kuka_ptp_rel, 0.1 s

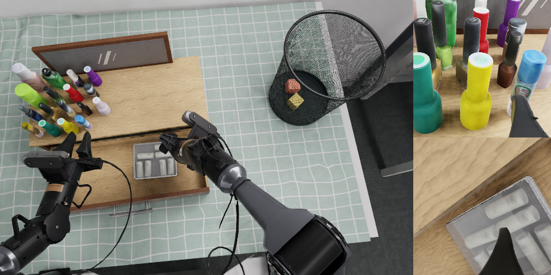R joints 34 97 -61 12 32 60, 312 -48 89, 27 32 -91, -51 -76 -42, 58. L joints -36 78 -25 -45 -38 24, 342 176 173, 94 -13 -32, -11 -99 7, 30. Camera 124 -103 842, 28 -3 -96, -9 -100 1

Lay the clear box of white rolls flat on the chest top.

R: PTP_REL {A1 0.00, A2 -0.20, A3 0.09, A4 -0.11, A5 0.00, A6 0.02}
R: GRIP(59.3)
L: PTP_REL {A1 2.17, A2 -0.12, A3 -2.09, A4 -2.39, A5 9.41, A6 -1.16}
L: GRIP(35.8)
